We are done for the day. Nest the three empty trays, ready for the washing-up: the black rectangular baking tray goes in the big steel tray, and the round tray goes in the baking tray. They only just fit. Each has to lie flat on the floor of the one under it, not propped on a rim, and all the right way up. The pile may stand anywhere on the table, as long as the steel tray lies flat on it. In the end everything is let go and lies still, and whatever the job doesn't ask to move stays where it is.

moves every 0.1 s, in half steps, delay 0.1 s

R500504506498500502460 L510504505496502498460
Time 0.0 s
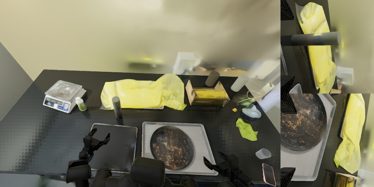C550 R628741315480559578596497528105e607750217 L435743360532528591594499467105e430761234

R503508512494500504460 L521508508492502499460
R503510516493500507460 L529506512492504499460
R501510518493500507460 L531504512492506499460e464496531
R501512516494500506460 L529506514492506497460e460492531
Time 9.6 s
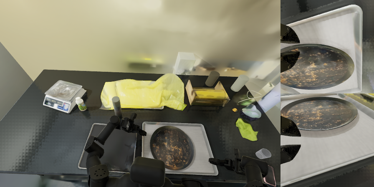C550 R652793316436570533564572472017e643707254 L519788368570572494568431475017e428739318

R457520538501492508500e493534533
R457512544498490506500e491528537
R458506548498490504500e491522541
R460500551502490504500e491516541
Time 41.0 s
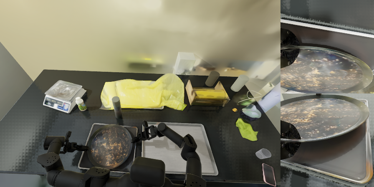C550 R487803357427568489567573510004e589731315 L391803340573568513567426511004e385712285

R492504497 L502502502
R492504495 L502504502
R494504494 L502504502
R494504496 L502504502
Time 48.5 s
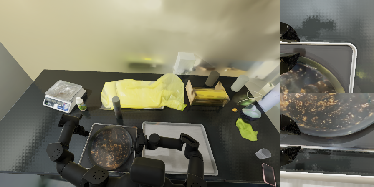C550 R494797331478597492597522494023e592727316 L383797370523597508597477495022e392712301

R499504488500502494500e491480513 L497502510500502506500
R497502488502500494500 L497502510500502506500
R497502488 L501504512
R497502490500498496500 L501504510500502504500
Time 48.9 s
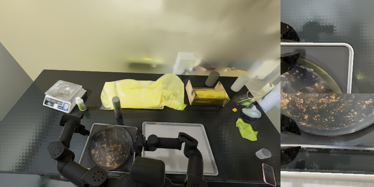C550 R493798329481598492598518492023e591725318 L382797372519598508598481494022e393711302

R499502492500500494500e489486509 L501504508500502506500
R497502492e491484511 L501502508
R498502494502500498500 L505502510500500502500
R497502492500500498500 L501502508
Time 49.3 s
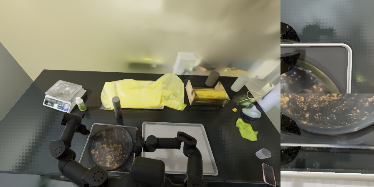C550 R493799327484598492598515491023e589724319 L382798374516598508599485493022e394711304

R497500492500498496500 L500500506500502502500
R498500494 L498500506502502504500e500488504
R498500496 L501502508e500488504
R500502498500502498500 L494500504
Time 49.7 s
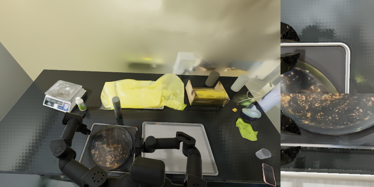C550 R493799326486599492599514492023e588724319 L383799375514599508599486492022e394711305

R500502496e493486509 L496500504500500504500
R497500492500500498500e491484509 L500502506
R500500496502498496500 L505500508
R500500494 L503500508500502502500
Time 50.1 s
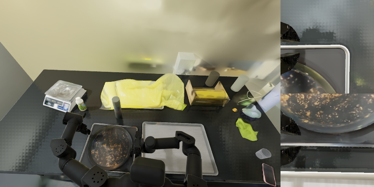C550 R493800325487599492599512490023e587722320 L382799376512599508599488492022e395710305

R500500494 L498502506
R500500496500500498500 L502502506
R500500496 L498502504500500502500
R498500496
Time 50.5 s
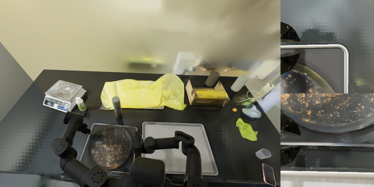C550 R493800325489599492599510490023e586722320 L382799377511599508599489491022e395710306

Le498490502
Le498490500
L496496500
hold
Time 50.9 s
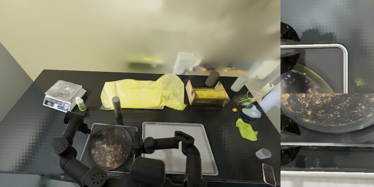C550 R493800324489599492599510490023e586722320 L382799377511599508599490491022e395709307

hold
hold
hold
hold
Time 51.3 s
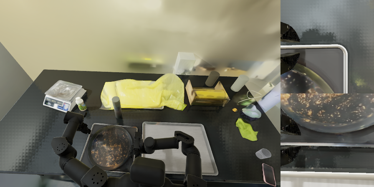C550 R493800324489599492599510491023e586722320 L382799377511599508599490491022e395709307

hold
R500502500 L500502500
R500504500 L500504500
R500506502 L500506498
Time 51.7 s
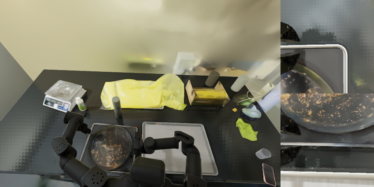C550 R493800324489599492599510491023e586722320 L382799377511599508599490491022e395709307

R500506502 L500508498
R502506502 L502506498
R502506502 L502506500
R502508502 L502506502
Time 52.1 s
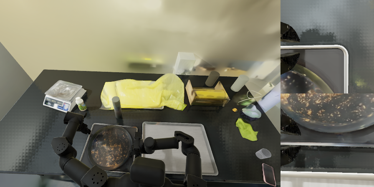C550 R493801324489599492599510491023e586722320 L382800377510599508599490491022e395710307

R502508502 L502506502
R502508502 L502506500
R502508502 L502506500
R502508502 L504506500
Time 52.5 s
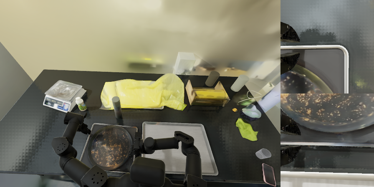C550 R493802324489599492599510491023e586722320 L382801377510599508599490491022e396710307

R502508502500500498500 L504506500e500490502
R502508502 L504506502e500490504
R502508502 L494504498
R502508502 L498504498
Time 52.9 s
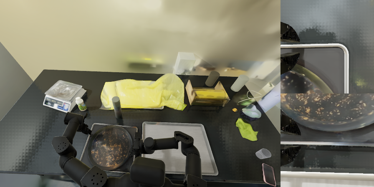C550 R494803325490599492599509491023e586723320 L383802377511599508599490491022e396709307

R502508502 L500504500
R502508500 L500506500
R502508502 L500508498
R502506502 L502508498
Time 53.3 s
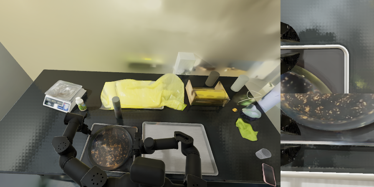C550 R494804325490599492599509491023e586723320 L382803377511599508599490491022e396709307

R500506502 L502506500
R500508502 L502506500
R500508500 L504508500
R500508500 L502508500
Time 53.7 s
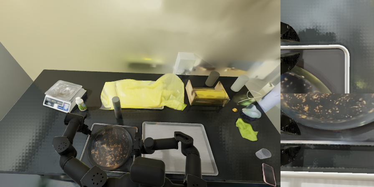C550 R494805325490599492599509491023e586723320 L382804377511599508599490491022e396709307

R500508500 L502506500
R500508500 L502506500
R500508500 L502508500
R500508500 L502508500
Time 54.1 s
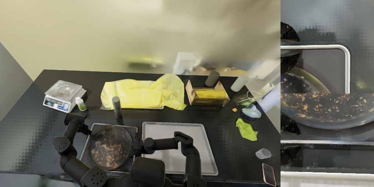C550 R494806325490599492599509491023e585724320 L383805377511599508599490491022e396710307

R500508500 L502506500e500492504
R498506500 L502506500e500492504
R498506500 L496504500
R500508500 L500506500
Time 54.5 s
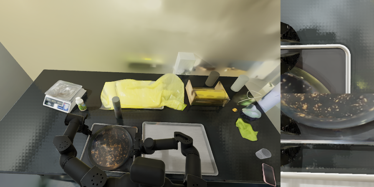C550 R494807325490599492599509491023e585724320 L383806377511599508599490491022e396709308

R500508500 L502506500
R500508500 L502508500
R500508500 L502508500
R500508500 L502508500
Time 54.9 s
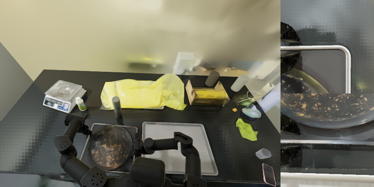C550 R494808325490599492599509491023e585724320 L383807377511599508599490491022e396709308

R500508500 L502506500
R500508500 L502506500
R500508498 L502508500
R500508500 L502508498
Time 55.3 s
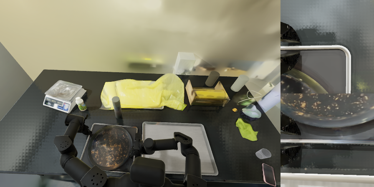C550 R494809325490599492599509491023e585725319 L383808377511599508599490491022e397710308

R498506500 L502506498
R498506500 L502506500
R500508500 L502506500
R500508500 L502508500
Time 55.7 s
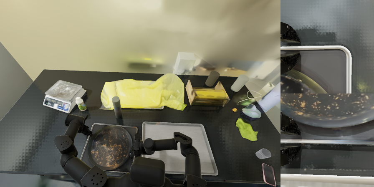C550 R494810325490599492599509491023e585725319 L383809377511599508599490491022e397710308

R500508500 L502508500
R500508500 L502508500
R500508500 L502506500
R500500500 L500500500
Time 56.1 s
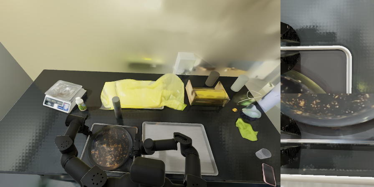C550 R494811325490599492599509491023e585725319 L383809377511599508599490491022e397711309

hold
hold
hold
R500500500500500500477 L502500500500500500478
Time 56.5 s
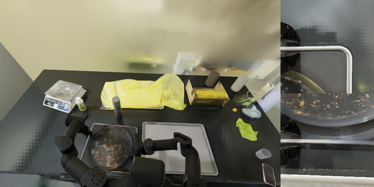C550 R494811325490599492599509491023e585725319 L382809377511599508599490491022e397711309

R500498500500500500477 L502498500500500500478
R500500500500500500486 L502498500500500500486
hold
hold
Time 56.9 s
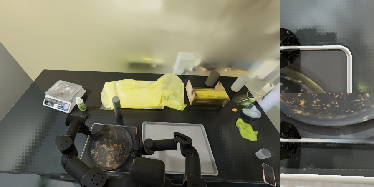C550 R494810325491599492599509491005e585725319 L382809377510599508599491491005e397710308

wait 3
R504456502 L506456502
R510412501 L512412501
R515426513 L519428513
R519466515 L523468516
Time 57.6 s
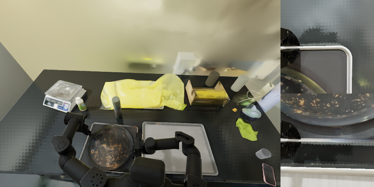C550 R497800324491599491599509491005e588722320 L385799376510599508599490492005e395707307

R527488506 L529492506
R527488506 L526492504
R527488506 L527492506
R527488506 L526492504
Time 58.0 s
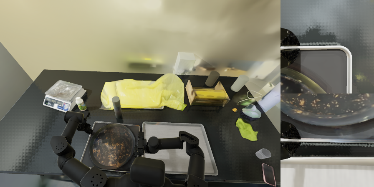C550 R502799324491599491599509491005e593720319 L390798376510599507599490491005e395706306

R527488508e526476498 L526492504
R525488508e522476498 L525492506
R525490510 L525494506502498498496
R527494508 L526496504
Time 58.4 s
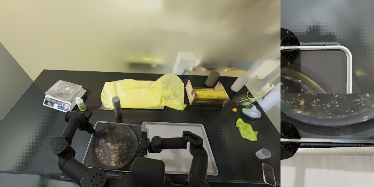C550 R508798324490599491599509491005e599717317 L396797376511599508599490492005e394706306

R529496506 L528498504e498490500
R529496508 L531498506e500488502
R527494508 L527496506
R527494508 L527496506
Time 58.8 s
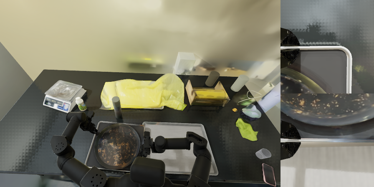C550 R514798324490599491599509491005e604716315 L401797376511599507599490492005e394706306

R529494508 L529496506
R529496508502498500496 L529498506
R529496508 L529498506
R529496506 L529498506
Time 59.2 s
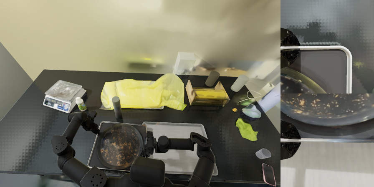C550 R520798325491599491599509492005e609714312 L408797375511599507599490492005e395706306

R529496506 L531498508
R529496506 L531498506
R529494506 L531496506e500492502
R529494506 L529496506e500490502
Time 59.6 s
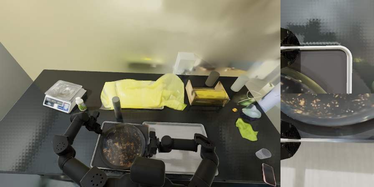C550 R526798325491599491599509492005e613713310 L413797376511599507599490492005e395707307

R527496508 L529496506
R527496506 L529498506
R529496506 L529498506
R529496506 L530500504
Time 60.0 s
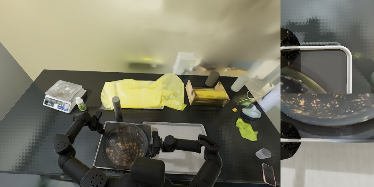C550 R532798325491599491599509492005e618712306 L419796376511599508599489492005e395706307

R529496506 L530500504502498500496
R531496506 L530500504
R529496506 L530500504
R529496506 L528500504
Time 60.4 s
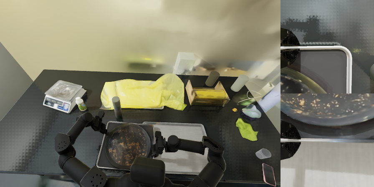C550 R537798325491599491599509492005e621710303 L424796376511599508599490493005e395707307

R529494506 L528498504
R529494506 L528498504
R529496506 L528500504
R531496506 L530500504
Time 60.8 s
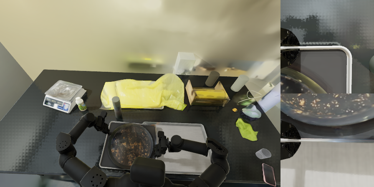C550 R544798325491599491599509492005e625709299 L431796376511599508599489493005e396707308

R531496508 L530500504
R531496508 L528500504
R529496508 L528500504
R531496508502498500496 L528500504
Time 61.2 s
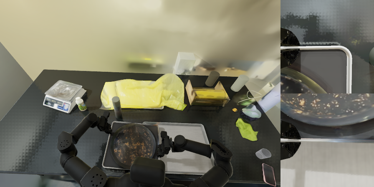C550 R550798325490599491599509493005e629708295 L437796375511599508599489493005e397708309

R531498508 L530500504
R531498506 L528500504
R531496506 L528500502
R531496506 L530498502500498502496
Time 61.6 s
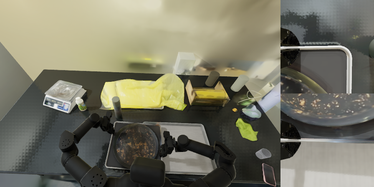C550 R555798325490599491599509494005e631707292 L442796375511599508599489493005e398709311

R531496506 L530498504
R531498508 L531500506
R531498508 L530500504
R531496506 L530498504
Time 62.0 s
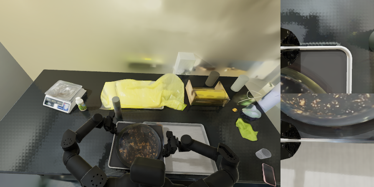C550 R561799326491599491599509494005e633705289 L448796375510599508599490494005e400709312

R531496506 L530498504
R531496508 L528498504
R531498506 L528500502
R531498506 L530500504
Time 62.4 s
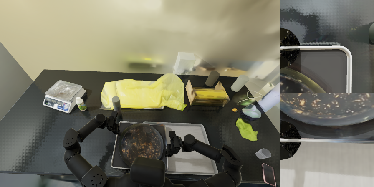C550 R567799326490599491599509494005e635705285 L454796375510599508599490493005e402710314

R531496506 L530500504
R531496508 L530498504
R531496508 L530498504
R533496507 L530500504
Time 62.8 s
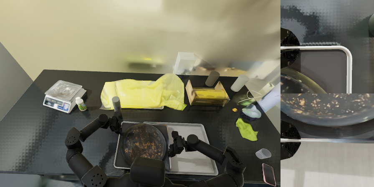C550 R573799326490599491599509494005e637704282 L459796375510599508599490494005e404711316

R533498507 L530500502e510514505
R531498506 L528498502e510516505
R531496508 L530498504
R533496509 L531498506502498498496
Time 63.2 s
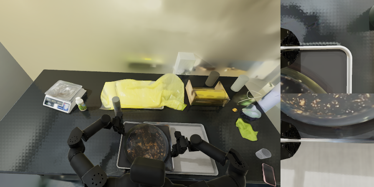C550 R578799326490599491599509494005e638703280 L465797375510599508599490494005e406713317

R533496509 L531496506
R531496508 L531496506
R533496507502500500496 L531496506
R533496507 L531496506
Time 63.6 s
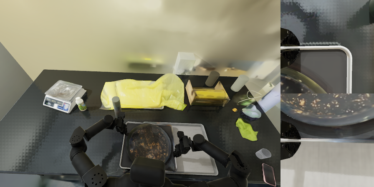C550 R585799326490599491599509494005e639702277 L472797375511599508599490494005e409715319

R533494509 L531496506
R531494510 L531496506
R531496508 L530496504
R531496508 L530498504
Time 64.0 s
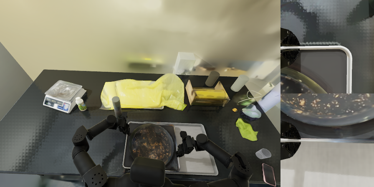C550 R591799326490599491599509494005e640702275 L478797375511599508599490494005e411716321

R533494507 L530498504
R533494507 L530498504
R531496510 L530500504
R531496510 L528500504500498500496
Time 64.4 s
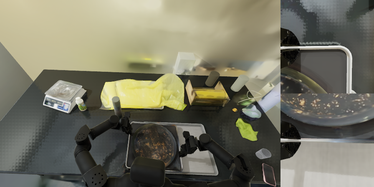C550 R596800326490599491599509494005e640701274 L483797375511599509599489494005e414717322

R533494509 L528498504
R531494510502498500496 L528498504
R531494510 L528500504
R531494508 L528500504
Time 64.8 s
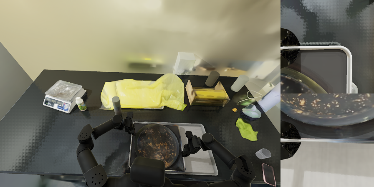C550 R602800326490599491599509495005e640701273 L489797375511599508599489494005e418718324

R531494508 L530500504
R531494508 L530500504
R531494508 L528498504
R531494508 L528498502500498502496
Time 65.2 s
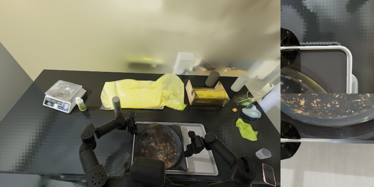C550 R608800326490599491599509495005e641701272 L495797375511599508599489494005e421719326

R531494508 L528500504
R531494508 L528500504
R531494508 L528498504
R531494508 L528498504
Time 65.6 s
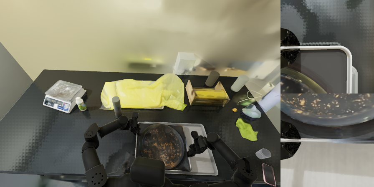C550 R614800326490599490599509496005e641701272 L501797374510599508599490495005e426719328

R531494510 L528500504
R531494510 L528500504e519488513
R531496510 L528500504e519488513
R531494510 L529496506
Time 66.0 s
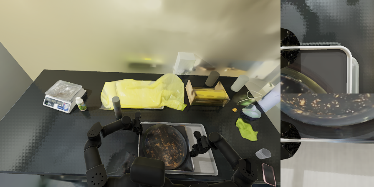C550 R620801326490599490599509496005e641700271 L506798374511599508599490495005e430719330

R531494510 L529498506502498500496
R529494508 L526498504
R517494509 L516498505
R517496509 L514500505
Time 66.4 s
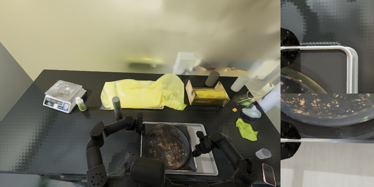C550 R626801327490599491599509495005e641700272 L512798374511599508599489495005e434719331

R521496508 L518500505
R523494506 L520500504e517486509
R519496507 L516500505e517484509
R517496509 L515496507
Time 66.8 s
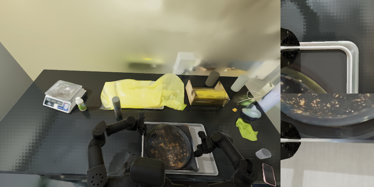C550 R630801327490599491599509496005e641700272 L516798374511599508599489495005e437718332

R517494509 L515496507
R515494507 L512498505
R513496507 L510498505
R513496509 L510498505
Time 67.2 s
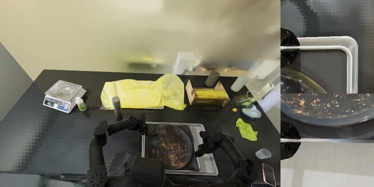C550 R632801327490599491599509495005e641700272 L518798374511599508599489495005e439718333

R513494509e498486504 L510498505
R511494507e500486504 L508498505
R511494507 L508498505
R509496507 L506498506e508486505
